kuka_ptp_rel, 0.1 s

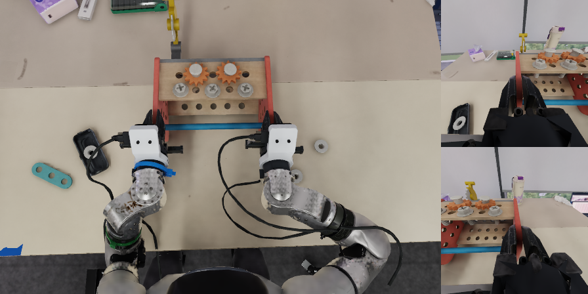R joints -36 -54 31 -40 77 27 -69, 347 -119 174, 97 -1 -23, -1 -100 -1, 11. L joints -31 12 2 -45 -52 75 51, 351 112 179, 97 1 -22, 1 -100 0, 10. Camera 103 -6 847, 26 -1 -97, -2 -100 1

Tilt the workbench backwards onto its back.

R: PTP_REL {A1 -2.89, A2 0.52, A3 -0.01, A4 3.11, A5 3.05, A6 1.73, A7 -0.01}
R: GRIP(0.0)
L: PTP_REL {A1 -3.54, A2 -0.69, A3 2.27, A4 3.61, A5 -1.66, A6 3.02, A7 1.27}
L: GRIP(0.0)
